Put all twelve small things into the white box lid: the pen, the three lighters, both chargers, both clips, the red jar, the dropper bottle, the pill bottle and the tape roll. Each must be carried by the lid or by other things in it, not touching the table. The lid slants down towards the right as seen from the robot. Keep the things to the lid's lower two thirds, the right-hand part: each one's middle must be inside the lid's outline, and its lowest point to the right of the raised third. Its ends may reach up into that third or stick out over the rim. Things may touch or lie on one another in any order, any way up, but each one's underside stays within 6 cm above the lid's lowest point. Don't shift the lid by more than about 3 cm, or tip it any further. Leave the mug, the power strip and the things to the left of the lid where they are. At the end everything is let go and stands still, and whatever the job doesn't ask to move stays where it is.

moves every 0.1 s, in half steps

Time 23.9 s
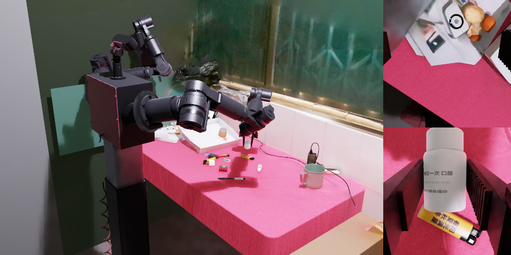C520 R583700730504592540598505479035e566631617 L445628797522595521596484476086e469598747

R476484609517548510500e435508567
R464488608518548513500e428506566
R453492600516546515500e425502564
R444494588515544516500e424498558
R437498578514538515500e426494552
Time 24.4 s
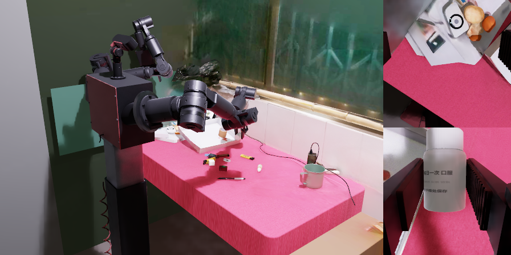C520 R575697754512586549579521443035e550631632 L445628797522595521596484476086e469598747

R437500565510532513500e431490546
R442500551508526513500e440488537
R453502537506518509500e455490527
R468502523504510505500e472494514
R487500508e488498506
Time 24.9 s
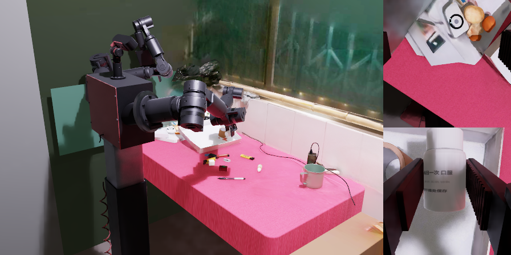C520 R562698766515584552563532429035e536630640 L445628797522595521596484476086e469598747

R496500502
hold
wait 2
R500512503
R502522507
R502528507
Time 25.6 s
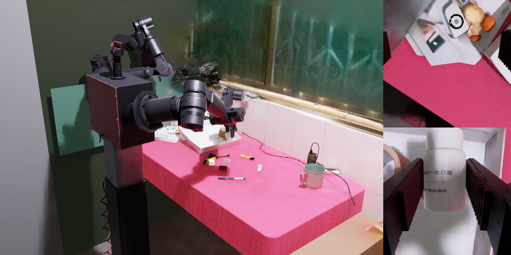C520 R562700767515584552562533429035e535629641 L445628797522595521596484476086e469598747

R502528507
R501528506
R500526507
R499516504
R499510504
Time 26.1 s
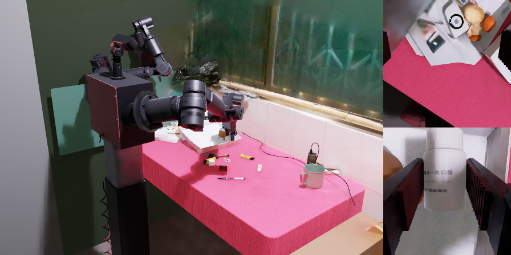C520 R563707769515584552562533429034e534627642 L445628797522595521596484476086e469598747

R500512503
R500506503500500500514
R500502500500500500512
R500500500500500500510
Re504492501
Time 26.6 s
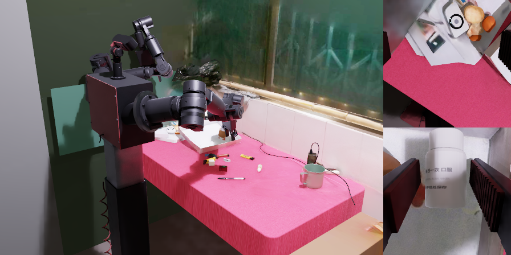C520 R563707769515584552562533429044e533626643 L445628797522595521596484476086e469598747

hold
hold
hold
R496490495
R496480489
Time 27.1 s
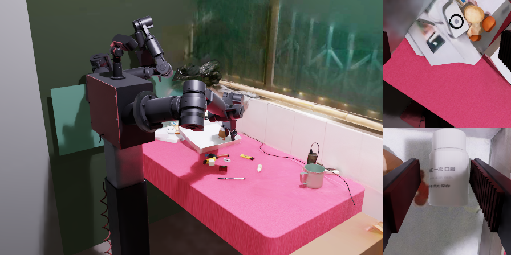C520 R562705769515584552562533429044e534627642 L445628797522595521596484476086e469598747

R496478485
R496476485
R496478485500498500495
R496478485500498500495
R496478485500500500495
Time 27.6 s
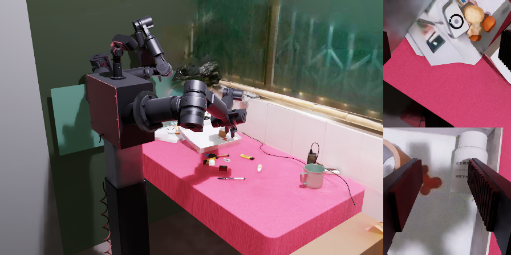C520 R561699765515584553562533429040e537632639 L445628797522595521596484476086e469598747

R497488490
R500498497
R498502499
hold
hold
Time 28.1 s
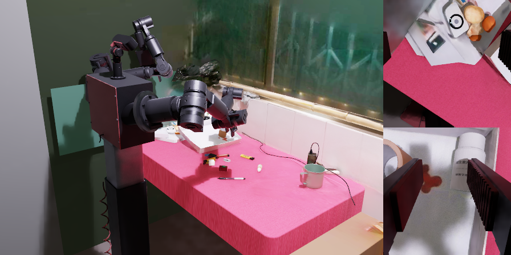C520 R561698765515584553562533429039e538633638 L445628797522595521596484476086e469598747

hold
hold
hold
R511498496e507500498
R540494483500498497500e528506483
R580490460500496493500e556514462
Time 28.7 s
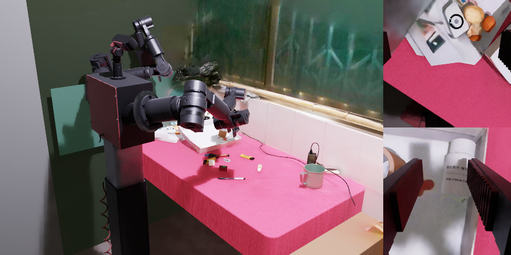C520 R567697762515583553563533430039e543633634 L445628797522595521596484476086e469598747

R607486437502494491500e581520438
R622486413500490490500e596520417
R622488386495484486500e605514399
R609492364490480483500e607506380
R579502347488474483500e601494368
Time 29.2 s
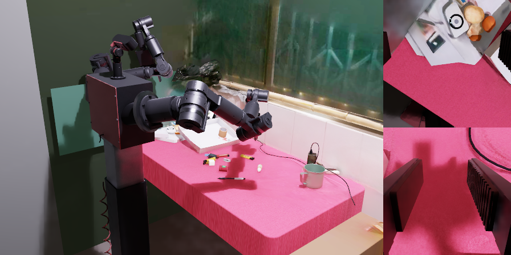C520 R593693736517583553577522440039e566636611 L445628797522595521596484476086e469598747

R554512331482468484500e594482360
R526526317475464487500e580468362
R502532317471464489500e565458372
R486532325470466493500e549454387
R480528346474472495500e536454407
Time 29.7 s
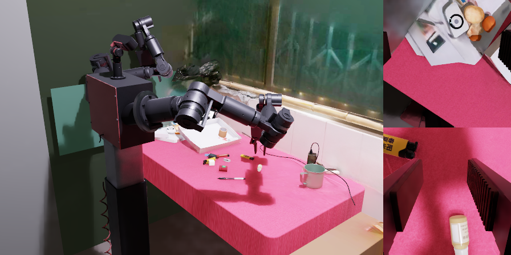C520 R596699696511591540593504463039e584629581 L445628797522595521596484476086e469598747

R479522380480480497500e524462431
R485516426486488499500e513476460
R494506471494496501500e504490485
R502500494
hold
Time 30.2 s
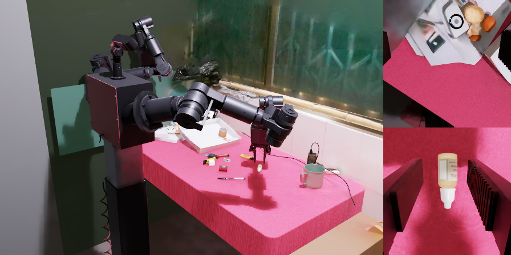C520 R592703678509595530596500473039e587624572 L445628797522595521596484476086e469598747

hold
hold
R500510500
R501520498
R500526500
R500530500
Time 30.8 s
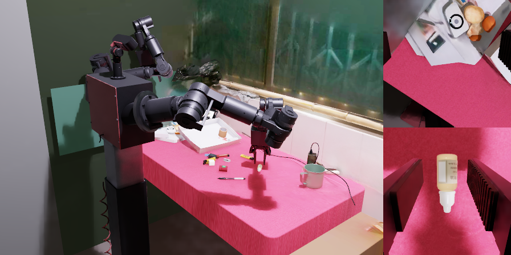C520 R593706678508595531596500473039e586625571 L445628797522595521596484476086e469598747

R498530499
R498530499
R500518500
R498512499
R500512500
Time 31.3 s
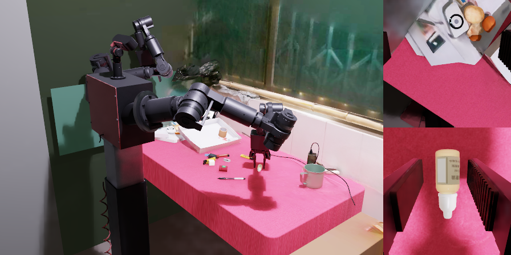C520 R593711678508595531596500473039e585628571 L445628797522595521596484476086e469598747

R500510500500500500495
R500504500500500500495
R498500499500500500492
R498500499500500500492
R500500500500500500492
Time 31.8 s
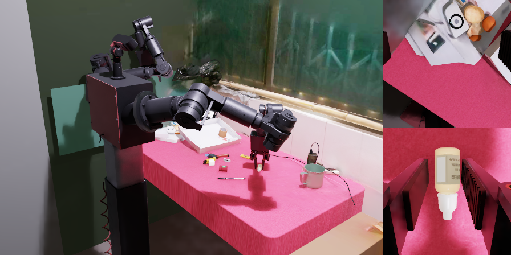C520 R593712678508595531596500473029e585628571 L445628797522595521596484476086e469598747

R500500500500500500492
R500500500500500500492
R500500500500500500492
R500500500500500500492
R500500500500500500495
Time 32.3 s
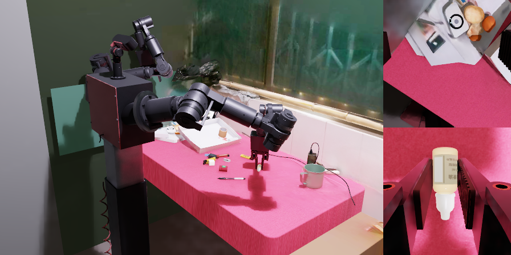C520 R593712678508595531596500473021e585628571 L445628797522595521596484476086e469598747

R500500500500500500495
R500494500500500500506
R500488500
R500480500
R500474500
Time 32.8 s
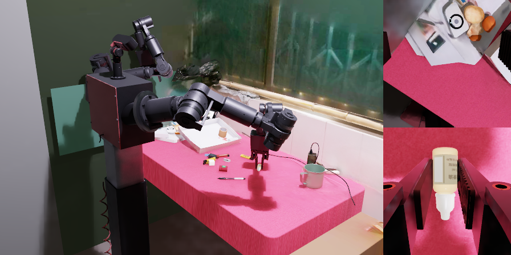C520 R592711677508595530596500473020e585627571 L445628797522595521596484476086e469598747

R502480501
R500480503
R498476503
R498472506
R498472506
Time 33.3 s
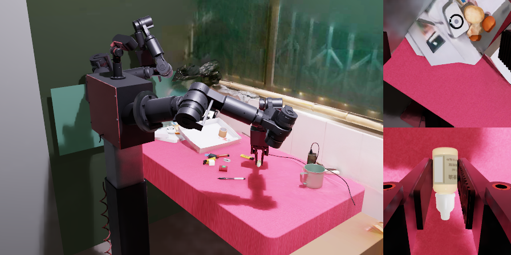C520 R592705678508595530596500473020e586625572 L445628797522595521596484476086e469598747

R499482504
R499492502
hold
hold
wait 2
R502500511501502498500e497506508
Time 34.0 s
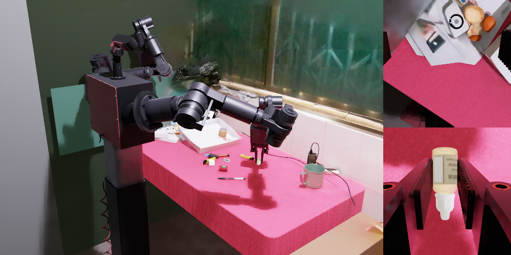C520 R592703679509595530596500473020e586625574 L445628797522595521596484476086e469598747

R506494542506508499500e491518526
R506488579512516501500e482534551
R504482612518522503500e470546575
R494480635519526504500e454552595
R481480650520530507500e437552615
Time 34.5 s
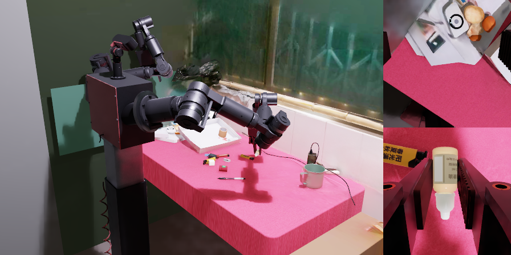C520 R593700704514591539589506455020e578634591 L445628797522595521596484476086e469598747

R458482653519532512500e420546628
R435486648515532514500e405536631
R409492639509530514500e391522633
R380498628505526516500e377510628
R362504605501522516500e375498611
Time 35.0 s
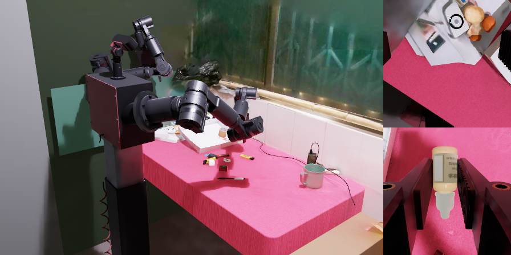C520 R573697739516589544570521432020e553640622 L445628797522595521596484476086e469598747

R352506585499518514500e378488594
R354506566496512512500e387482575
R367504545494506508500e401478559
R397502528494502505500e425480541
R436500515e456488522
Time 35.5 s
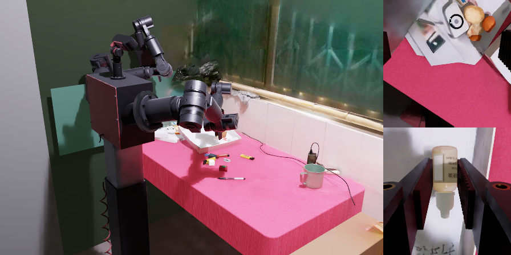C520 R542698752512591539562524426020e528637639 L445628797522595521596484476086e469598747

R471500506e482496507
R492500501
hold
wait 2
R502512501
R502524504
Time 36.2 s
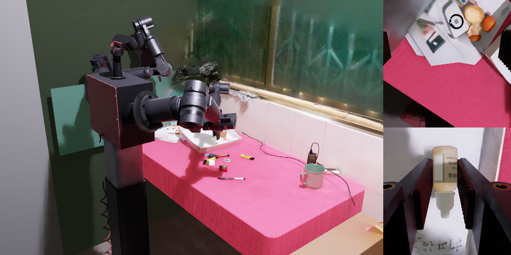C520 R540700753512591539562524425021e527636640 L445628797522595521596484476086e469598747

R501528506
R501528506e514496498
R501528506e517494498
R505530504
R503522502
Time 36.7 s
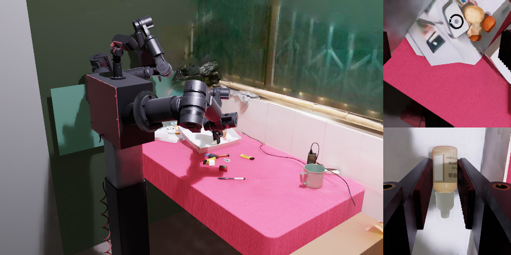C520 R541707754512591539562524425021e528636639 L445628797522595521596484476086e469598747

R500516503
R500510503500502500514
R500504500500502500512e510494500
R500500500500500500509e511496498
hold
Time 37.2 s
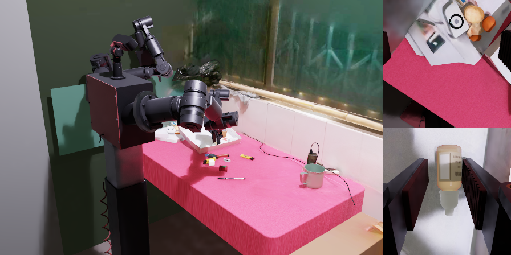C520 R541709754512592539561524424030e529635639 L445628797522595521596484476086e469598747

hold
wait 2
R498488496
R497478490
R497474490500500500517
R497474490500500500517
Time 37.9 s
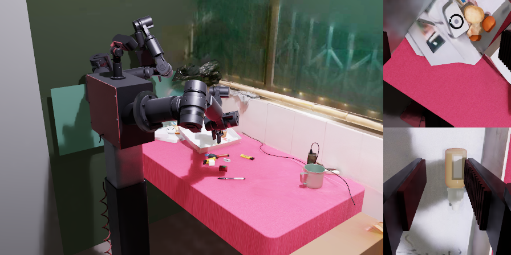C520 R541704753512591539561524425038e530635639 L445628797522595521596484476086e469598747

R499484494500500500513e519496494
R499484494500500500505e522494494
R498480489
R498474489
R497474490
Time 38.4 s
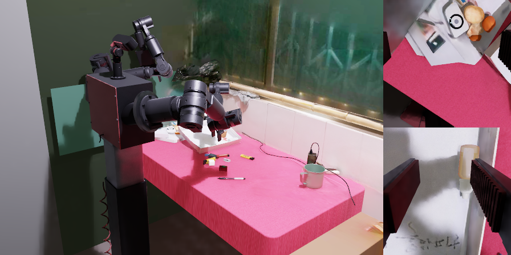C520 R540699751512591539561524424045e533635638 L445628797522595521596484476086e469598747

R498484493
R500496497
hold
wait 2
R502502491499502502500e501506496
R505508466494510501500e501516488
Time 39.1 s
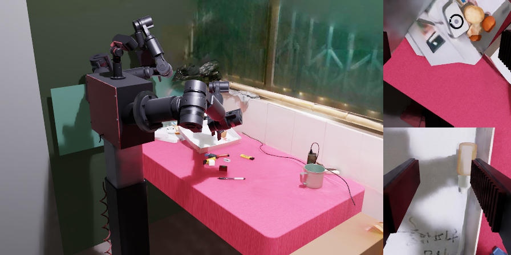C520 R540698748512592538560523423045e534636637 L445628797522595521596484476086e469598747

R509516432490520500500e502530481
R513520402486526499500e500542470
R519522374482536497500e497550463
R520518353482544497500e495556456
R518512339484548495500e494558451
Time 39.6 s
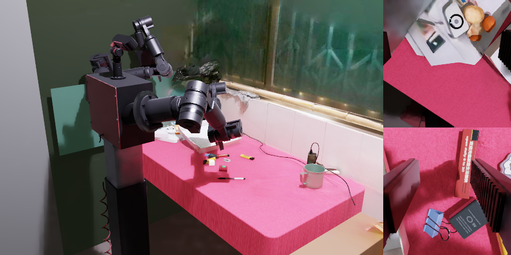C520 R543702722521595521535513407045e533646630 L445628797522595521596484476086e469598747

R514504334486552495500e493556450
R510500333486552495500e490552450
R503498345489550494500e489544454
R496494368492544494500e491536458
R494496398495532496500e491528468
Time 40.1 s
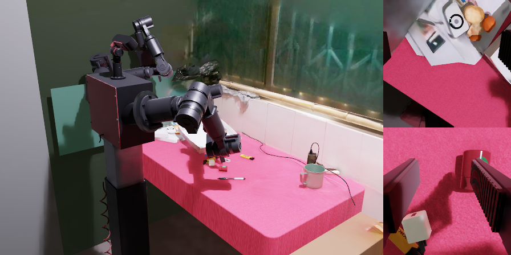C520 R546702679530595497486501401045e531659618 L445628797522595521596484476086e469598747

R495498436496518499500e496516479
R498500476498508499500e498506493
hold
hold
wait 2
R500512500
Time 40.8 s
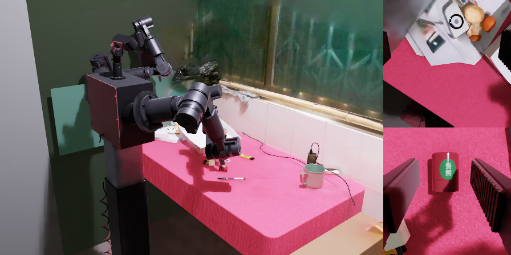C520 R545702673531595494480500402045e531661615 L445628797522595521596484476086e469598747

R502524501
R500520500499498502500
R498522499
R500526500e515504486
R500526497e517502488
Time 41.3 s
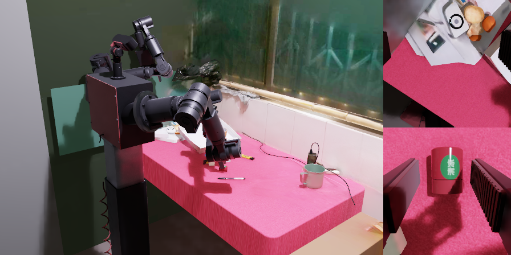C520 R545708673531595494480500402045e531662612 L445628797522595521596484476086e469598747

R501522498
R500520500
R500516500
R500514500
R500508500500500500495
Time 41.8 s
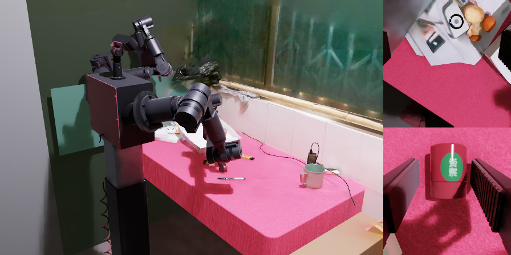C520 R545712674531595494480500402045e532663610 L445628797522595521596484476086e469598747

R501504498500500500495e511498496
R500500500500500500495e511498498
R501500498500500500492
R500500500500500500492
R500500500500500500492
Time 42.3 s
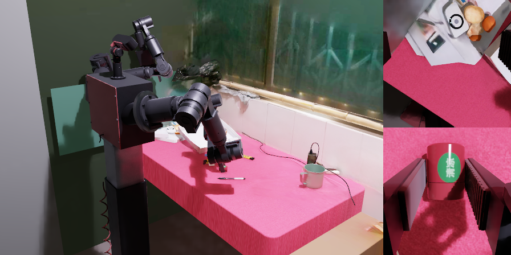C520 R545713673530595493480500402033e533663610 L445628797522595521596484476086e469598747

R500500500500500500492
R500500500500500500492
R500500500500500500492
R500500500500500500495
R500500500500500500495
